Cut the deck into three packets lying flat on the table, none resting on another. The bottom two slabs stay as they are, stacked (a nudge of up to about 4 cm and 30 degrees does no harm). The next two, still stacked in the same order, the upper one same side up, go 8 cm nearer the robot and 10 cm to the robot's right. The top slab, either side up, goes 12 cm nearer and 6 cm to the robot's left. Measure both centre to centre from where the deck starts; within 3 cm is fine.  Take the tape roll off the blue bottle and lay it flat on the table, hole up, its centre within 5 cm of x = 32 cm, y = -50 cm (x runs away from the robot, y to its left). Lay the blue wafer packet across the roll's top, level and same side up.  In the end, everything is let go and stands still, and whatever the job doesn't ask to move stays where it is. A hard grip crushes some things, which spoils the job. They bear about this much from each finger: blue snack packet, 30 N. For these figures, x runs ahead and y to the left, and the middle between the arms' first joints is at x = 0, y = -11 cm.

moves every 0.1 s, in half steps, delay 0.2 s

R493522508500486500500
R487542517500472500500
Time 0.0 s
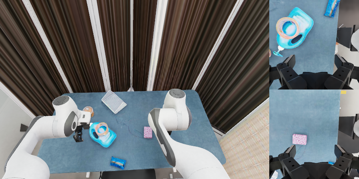C550 R543701350499600499504499400085e549616232 L417705340501600495507495400085e425617225

R474580528500448500500
R465614536498430498500
R461638543496418498500
R461648545494414496500
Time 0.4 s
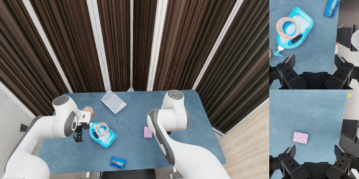C550 R541705353499600502519502402085e549615235 L417705340501600495507495400085e425617225

R461650547494412496500
R462648549494410496500
R462646549496410496500
R464646552496410496500
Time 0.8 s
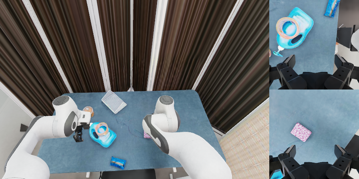C550 R534724359499600502559502419085e551610252 L417705340501600495507495400085e425617225

R464644552496410496500
R462642555496410496500
R462638555496414496500
R462636553496418498500
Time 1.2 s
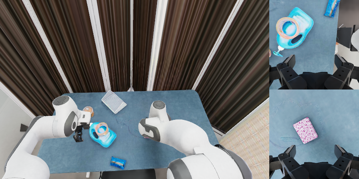C550 R528744365499600502589502454085e547609274 L417705340501600495507495400085e425617225

R471616542494444498500
R478598531494468500500
R482570521496484500500
R487550513498492502500
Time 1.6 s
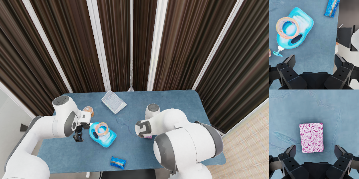C550 R524762371500600501599500490085e540614295 L417705340501600495507495400085e425617225

R489528507
R492516503
R494510504
R494508504
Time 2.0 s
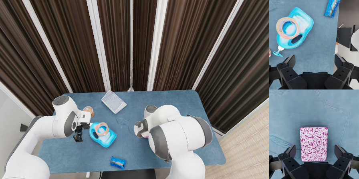C550 R523768373501600500600499494085e537618302 L417705340501600495507495400085e425617225

R494508502
R496510502
R498510502
R500508502
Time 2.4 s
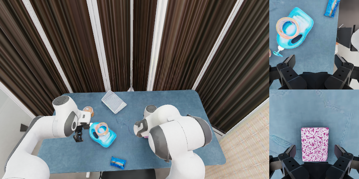C550 R522768373500600500600500494085e537618303 L417705340501600495507495400085e425617225

R502506502
hold
hold
hold
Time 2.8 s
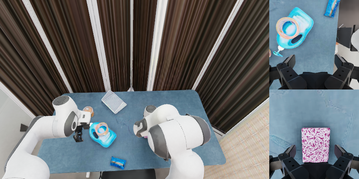C550 R522770373500600500600500495085e537618304 L417705340501600495507495400085e425617225

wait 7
R498504498
R498510498
R498514498
R498518496
R500518496
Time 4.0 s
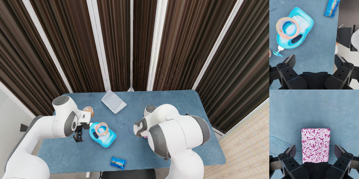C550 R522770374500600500600500495085e537619304 L417705340501600495507495400085e425617225

R500516496
R502512496
R502508498
R502508498
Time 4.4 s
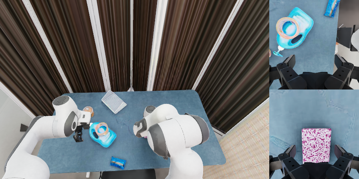C550 R522771373500600500600500495085e536619305 L417705340501600495507495400085e425617225

R500506498
R500506498
hold
hold
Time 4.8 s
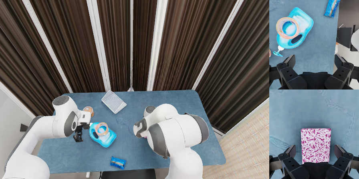C550 R522772373500600500600500495085e536619306 L417705340501600495507495400085e425617225

hold
hold
hold
R500498500500502500462
R500498500500502500462
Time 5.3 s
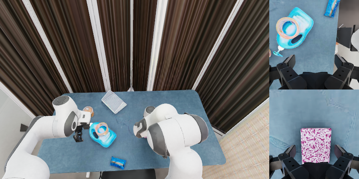C550 R522773373500600500600500495085e536620306 L417705340501600495507495400085e425617225

R500498500500502500463
R500498500500500500478
R500498500500500500487
R500498500500500500487
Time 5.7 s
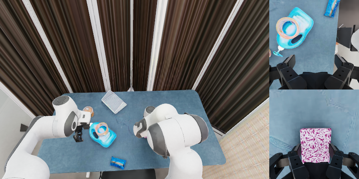C550 R522772373500600500600500494060e536619306 L417705340501600495507495400085e425617225

R496478494500500500487
R495458488
R478448448
R462442407
R446446360
R436452327
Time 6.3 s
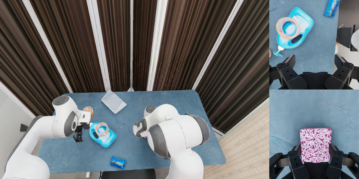C550 R521770372499600500600501495060e536618303 L417705340501600495507495400085e425617225

R445476338
R458498361
R478520408
R492536443
